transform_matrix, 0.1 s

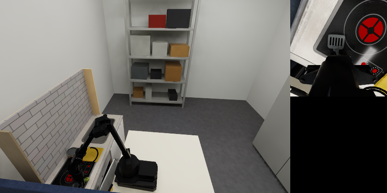R 245 80 21, 0 -1 -100, 56 -83 1, 17. Camera -149 466 806, 11 -86 -50, -99 -13 0
matrix: 0.831 0.556 0.004 0.245 0.556 -0.831 -0.006 0.080 0.000 0.007 -1.000 0.021; gripper: 0.017

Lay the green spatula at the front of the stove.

matrix: 0.833 0.553 -0.003 0.244 0.553 -0.833 -0.002 0.082 -0.003 0.000 -1.000 0.015; gripper: 0.000
